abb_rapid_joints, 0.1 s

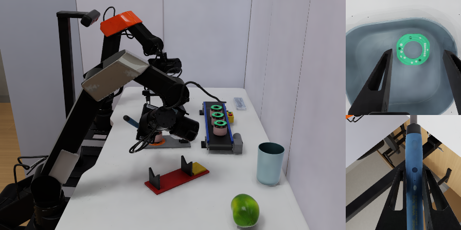R joints 11 116 -87 84 55 -5, 222 -145 120, -43 75 -51, -18 -62 -76, 15. L joints -28 100 -65 40 -14 61, 247 157 45, 1 -30 -95, -100 -3 0, 50. Camera 354 -1099 573, -3 92 -40, 100 4 0
T_ROB_R: MoveAbsJ [11.0,116.1,-86.6,84.1,54.7,-5.4], vmax, fine, tool0;
T_ROB_R: g_MoveTo 14.6;
T_ROB_L: MoveAbsJ [-28.5,99.8,-64.6,40.1,-14.1,60.7], vmax, fine, tool0;
T_ROB_L: g_MoveTo 49.6;

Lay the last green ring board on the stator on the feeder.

T_ROB_R: g_MoveTo 0.0;
T_ROB_L: MoveAbsJ [-28.3,99.8,-64.1,39.4,-14.2,60.7], vmax, fine, tool0;
T_ROB_L: g_MoveTo 48.5;
